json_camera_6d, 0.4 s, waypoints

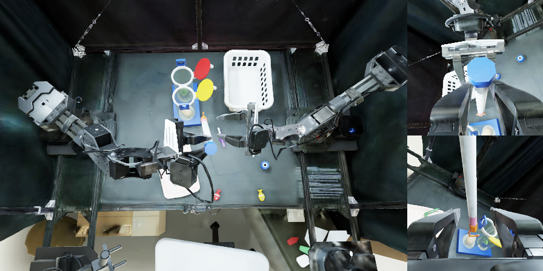R 49 -25 714, -95 -8 30, -1 -96 -29, 45. L 10 20 597, 84 -16 51, -2 94 33, 18. Camera 1021, 0 -29 -96
{"right": {"position": [0.049, -0.025, 0.714], "rotation": [-0.308, 0.280, -0.909, -0.009, -0.957, -0.291], "gripper": 0.045}, "left": {"position": [0.010, 0.020, 0.597], "rotation": [0.536, 0.295, -0.791, -0.025, 0.942, 0.334], "gripper": 0.018}}

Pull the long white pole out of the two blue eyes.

{"right": {"position": [0.038, -0.025, 0.717], "rotation": [-0.311, 0.287, -0.906, -0.012, -0.955, -0.298], "gripper": 0.046}, "left": {"position": [0.007, 0.008, 0.589], "rotation": [0.523, 0.278, -0.806, 0.002, 0.945, 0.327], "gripper": 0.000}}
